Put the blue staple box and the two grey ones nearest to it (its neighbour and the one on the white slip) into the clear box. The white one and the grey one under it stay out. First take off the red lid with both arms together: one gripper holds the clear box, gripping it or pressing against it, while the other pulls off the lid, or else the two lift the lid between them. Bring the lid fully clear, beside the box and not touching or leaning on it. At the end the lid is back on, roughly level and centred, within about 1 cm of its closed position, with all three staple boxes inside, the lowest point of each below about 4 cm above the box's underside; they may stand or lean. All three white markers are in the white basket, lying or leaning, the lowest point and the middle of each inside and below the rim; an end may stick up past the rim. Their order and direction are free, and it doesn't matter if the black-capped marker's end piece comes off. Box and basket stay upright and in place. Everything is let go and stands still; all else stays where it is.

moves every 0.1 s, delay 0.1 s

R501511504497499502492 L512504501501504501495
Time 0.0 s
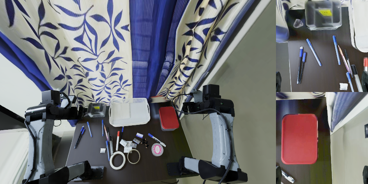C551 R581646333497589546600500508098 L406649328502589546600497502098

R503523507495499504492 L525508503502508502495
R505543514491497507479 L545513505504514504488
R506555521489496509483 L557513508508517506491
R507563527488494511473 L564513511511519507486
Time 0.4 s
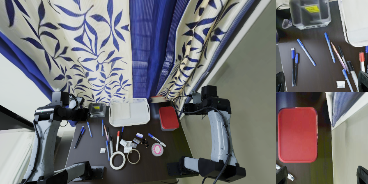C551 R583658335493593536600505507075 L421655328508590543599499484085

R506565531488493513481 L566513515512518507490
R506563530490493513475 L566513519513518506485
R504559528491493513484 L567513521513517506490
R502546522494494510484 L568515522513518506485
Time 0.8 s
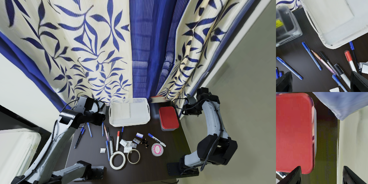C551 R587680343480596518598518509042 L445662328515588546590507457067

R501534518496494509492 L571517523513518506490
R498518511499496506495 L572518523513519505485
R497507506500497505500 L573516523513520505490
R497499503501498503500 L574516522513521505485
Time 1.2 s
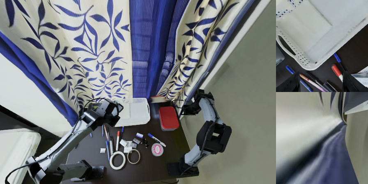C551 R587690347475596512596524512035 L469671332520586547576516437048

R497498502501499503500 L576515521513522505490
R498498502 L579511521514523504485
R497498502 L581506523515524503490
R498498501 L582505522515525503485
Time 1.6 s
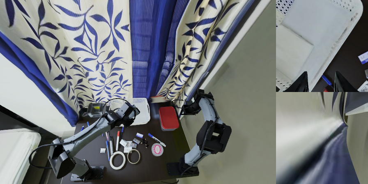C551 R587689347474596513596525513035 L493681334525585545556525421029

R499499501 L582506521514525503490
L582509519513526504485
L582511517512526504490
L579511514511526504491
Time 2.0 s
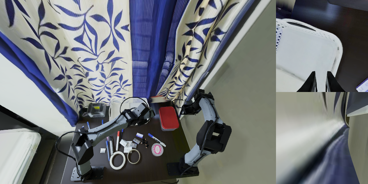C551 R587689348472595513596526513035 L517688339533583545532535412010

L575512511510525504500
L561509508509522503494
L547508505506518503500
L525505501504512503500
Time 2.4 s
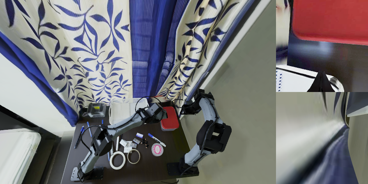C551 R587689348472595513596526513035 L538693343539581544511543411000

L513501500502507502500
L505501498501504502500
L505499499
L506500499
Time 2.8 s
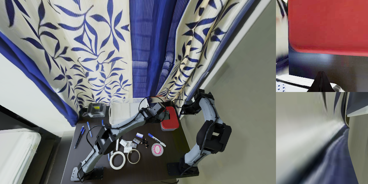C551 R587689348472595513596526513035 L539693343540581543506545411000

L506501499
L505502499
L503502499
hold
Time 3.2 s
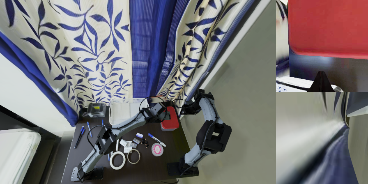C551 R587689348472595513596526513035 L541693343540581543504545411000

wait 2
R500501500505500500500
R500503500510500500500
R500505499518500501500
R499500502525500500500
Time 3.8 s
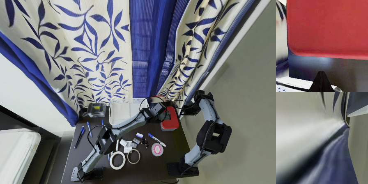C551 R587693346471594516595527513035 L541693343540581543504545411000

R500495508528499500500
R500492514527498499500
R501492516520498499500
R500493513514498499500
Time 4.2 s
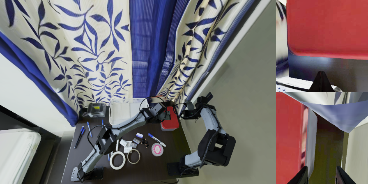C551 R587693345470589534595525517035 L541693343540581543504545411000

R500493510510499499500
R499494506507499499500
R499495503505499500500
R499494502505499500500
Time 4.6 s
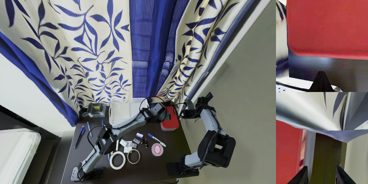C551 R587693347470587538595524519035 L541693343540581543504545411000

R499495501504500500500
R499497500
hold
hold
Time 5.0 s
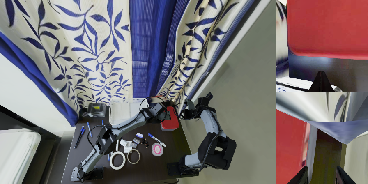C551 R587691347470586542595523521035 L541693343540581543504545411000

hold
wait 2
L500510500
L501521500
R497511500 L501532500500501500500
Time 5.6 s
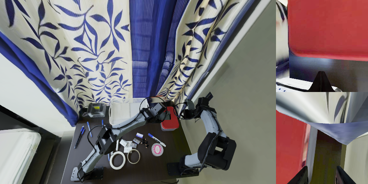C551 R587691347470586542595523521035 L541695343541580543505546411000

R495521499 L501537500
R494529499 L502530501
R494529502 L503524502
R495521506 L505515502
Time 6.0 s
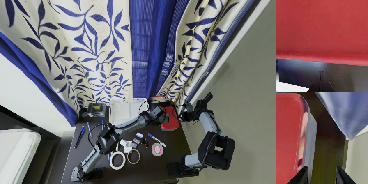C551 R585699345470586540595524520035 L541704343541581543504545411000

R497514508 L506511501
R498509507 L506509500
R497507506 L506507499
R495506503 L507502499
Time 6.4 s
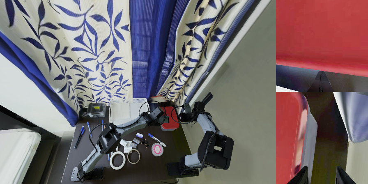C551 R584702346470585543595523520035 L542708343541581543504545411000

R495505502 L508498500
R494505500498499500500 L510494498500501498500
R493505499498499501500 L510494497500502498500
R491505497497498502500 L512493495500503497500
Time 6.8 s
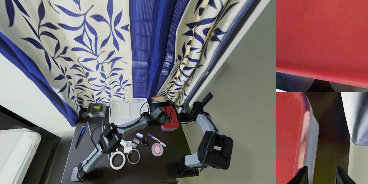C551 R583702346470585543595523521034 L543707344542580543504546411000

R488505496497497503500 L516491494501503495500
R488505496497497503500 L516491494501503495500
R488505496497497503500 L515491494501503495500
R488505496497497503500 L515491494501503495500
R488505496497497503500 L516491494501503495500
R488505496497497503500 L515491494501503495500
R489505496497497503500 L516491495501503495500
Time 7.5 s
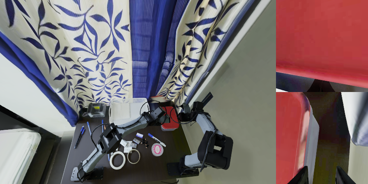C551 R583702347470585543595523521034 L543707344541581543504545411000

R489505495497497503500 L516491495501503494500
R490505495497498503500 L516491495501503494500
R494499497497499502500 L509494497501502497500
R498494499498500500500 L502497499500500500500
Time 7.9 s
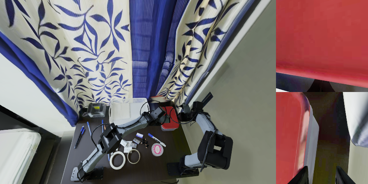C551 R583702347471585543595522521034 L543707344541581543503545411000

R498489499 L502494499
R498484499 L503492499
R498481500 L504489499
R499480500 L504487499
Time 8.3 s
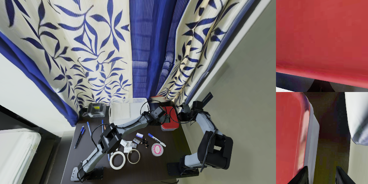C551 R583700346471586541595523520034 L543705344540581542503545411000

R498479500 L504487499
R498479500 L503487499
R498480500 L503487499
R497481500 L502488499
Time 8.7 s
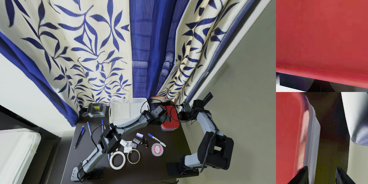C551 R583698346471587540595523520034 L543703344540581542503545411000

R495484500 L500489499
R493485501 L499489499
R492486501 L497487499
R490487501 L496485500
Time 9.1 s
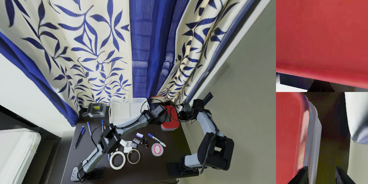C551 R582697346472587540595522520034 L542703343539582541502544410000

R489488501 L494484500502501497500
R487489501 L493483500502501496500
R488490500 L493478500502501495500
R490492500 L495473502503500493500
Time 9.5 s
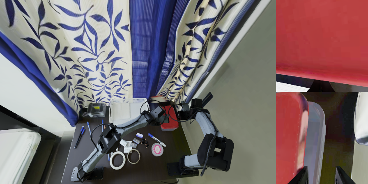C551 R579696346471587540595522521034 L539706342536585539501542409000

R491493499 L496470504504500493500
R492494499 L497471504504500493500
R494494500 L498471505504501492500
R495494500 L499471504504501492500
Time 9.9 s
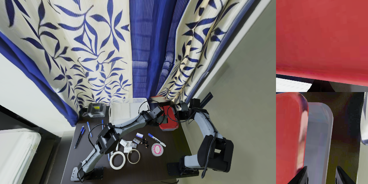C551 R576695346470587540595523521034 L537706342535585540501542409000

R496499500 L501475504504501492500
R498503500 L503479504504500492500
R499508501 L504485504503500492500
R500509502 L505488504503500492500
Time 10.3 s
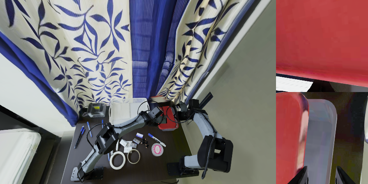C551 R575698345470587539595524520034 L536708341535585540501542409000

R501509504503501499500 L506488505504501492500
R501509504 L506489504504501492500
R504506504 L501487503503501493500
R508502504 L496485502503501494500
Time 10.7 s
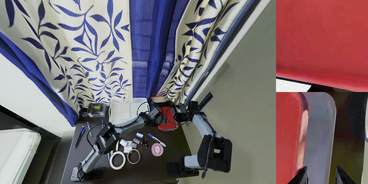C551 R576701345472587541596522520034 L536710342537584541502543410000

R511499505 L491481502502500495500
R515497505 L487478502502500495500
R511498505 L486477503502500496500
R507499505 L486478503502499498500
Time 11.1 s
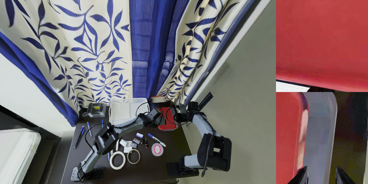C551 R576702344468586539595525521034 L536708341542581540501544410000

R507498506503501498500 L486483504
R508498506503501497500 L486487504
R508498506502501497500 L486489504
R509498506502501497500 L486489504
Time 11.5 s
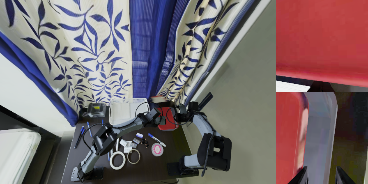C551 R576702344468586539595525521034 L536707341543581541502544410000

R509498506502501497500 L486489504
R509498506502501497500 L487489504
R509498506502501497500 L490494503
R508498506503502497500 L493501501
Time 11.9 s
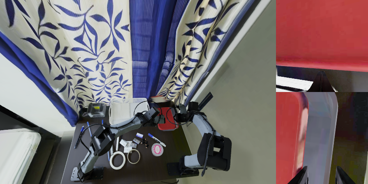C551 R576702345468586539594525521034 L534702342544579543504546411000

R507497506502501498500 L495507499
R506497504502501498500 L496508498498500503500
R505498503 L498506499
R504498502 L499505499
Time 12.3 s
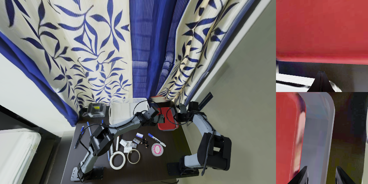C551 R577702346469586541595523521034 L533703341542580542503545411000

R502498501 L500503500
R501498501 L501503501
L501502501
L501502501
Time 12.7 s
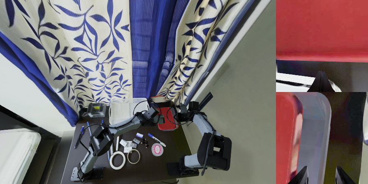C551 R577702346470586541595523521034 L532704341542581541503544410000

L501502501
L501502501
L501502501
L501502501
L501502501
L501502501
L501502501
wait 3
L501498500
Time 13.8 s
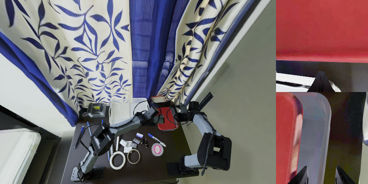C551 R577702346470586541595523521033 L533704342542581541503544410000

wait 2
R499502499500501498494 L495488499502501499500
R499505499500502497494 L489477498503501499500
R499507499500503495491 L490478495514507495514
R497509497500504494493 L492480490525513491509
R496510495500504494490 L498482488535518487516
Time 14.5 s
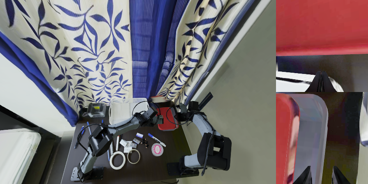C551 R577703347474587542596519520023 L528705339543579544498549413011

R498510495500505494493 L509478492542521483508
R500507497500504495500 L518472493546523480516
R500506498500503497500 L519468492548524479511
R500504498500502498494 L518467489549525478517
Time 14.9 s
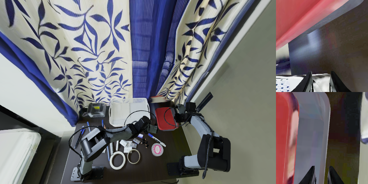C551 R577704346479588543597514518017 L526710335559557557486577437028

R499504497500502499494 L518466488549526477511
R498505496500501500493 L516470486547525478514
R498505496 L512472483544524480509
R499504496499501500492 L517468491534517483507
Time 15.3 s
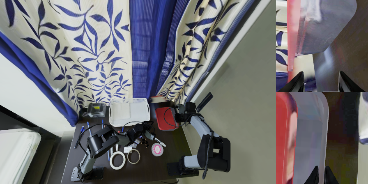C551 R577704346480588544598514517006 L530712332579525555486596476047

R499503497499500500494 L523466499525512486500
R499503497499500500495 L529467505516507489500
R499503497499500500495 L531472508511505491500
R499503497 L519485503505503495500
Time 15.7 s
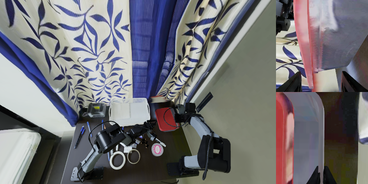C551 R577704346481588544598513516006 L538704336586505551496600497049

R499503498 L508497498502502499500
R499503497 L501503494
R499503497 L500504495
R499503498 L500504495
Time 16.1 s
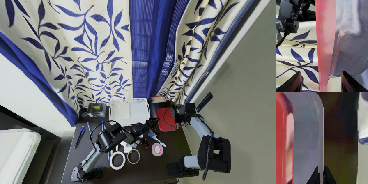C551 R577704346481588545598513516005 L540703337586503551497600499049

R499502498 L500504495
R499502498 L500504495
R499502498 L499504496
R499502498 L499504496
R499502498 L499503496
R499502498 L500501497
R499502498
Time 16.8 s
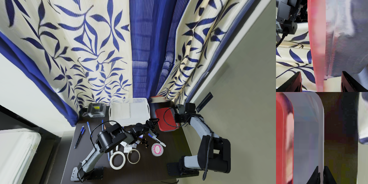C551 R577704346481588545598513516005 L540704336586504550496600499049

R499502498
R499502498
R499502498
R499502498
R499502498
R499502498
R499502498
R499502498
R499502498
R500501499
L500499501500500499460
L500500501500500499460
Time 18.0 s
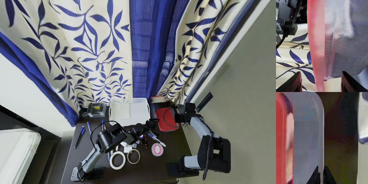C551 R577704346481588544598513516005 L540704336586504550496600499030

L500500501500500500469
L500501501499500500490
L500502501499500500491
L500502501499500500492
